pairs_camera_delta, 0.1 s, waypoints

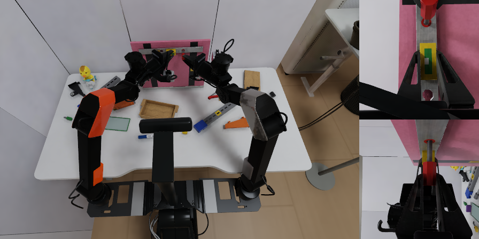R 21 -253 768, -75 -58 33, 1 49 87, 15. L -33 -276 782, 70 -63 33, 2 48 88, 18. Camera 806, -1 -49 -87

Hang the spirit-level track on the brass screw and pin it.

R: position x=+0 y=-6 z=+4 rotation rx=-0.1 ry=+0.0 rz=+0.0 grip=-15 | L: position x=+0 y=+0 z=+0 rotation rx=+0.2 ry=-0.2 rz=+0.0 grip=-12
